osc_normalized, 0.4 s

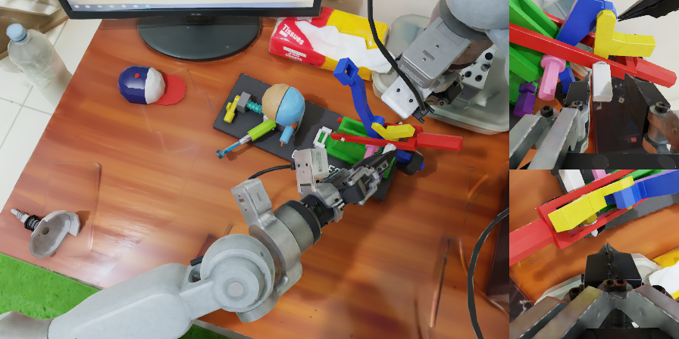R 606 -111 177, 0 1 -100, 44 90 0, 0. L 535 -105 153, 82 -52 -24, -6 -50 86, 28. Camera 240 4 842, 29 10 -95, 32 -95 0

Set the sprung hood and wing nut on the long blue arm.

[0.000, 0.000, 0.000, 0.000, 0.000, 0.000, 1.00, -0.079, 0.050, 0.040, -0.005, 0.006, -0.005, 0.24]
